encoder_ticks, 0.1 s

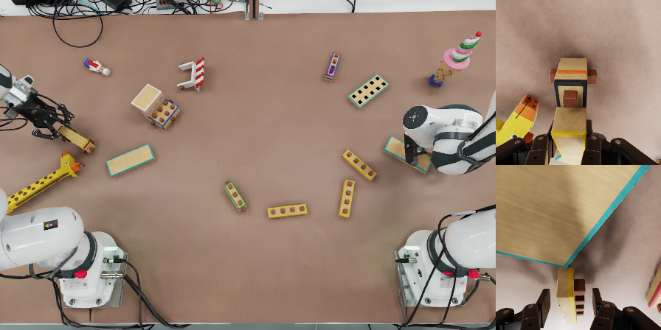R joints 6 12 -7 -157 -74 136 -16, 313 -669 23, -7 -70 -71, 99 -10 1, 52. L joints 14 17 12 -129 -21 119 -19, 395 655 62, -25 -43 -87, 87 -49 -1, 32. Camera -89 23 1038, 35 1 -94, 0 -100 -1
2113,2180,1964,262,1211,3594,1871,52,2208,2247,2183,579,1805,3399,1829,32

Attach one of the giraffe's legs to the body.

2109,2196,1961,271,1205,3598,1872,41,2208,2247,2183,579,1805,3399,1829,0
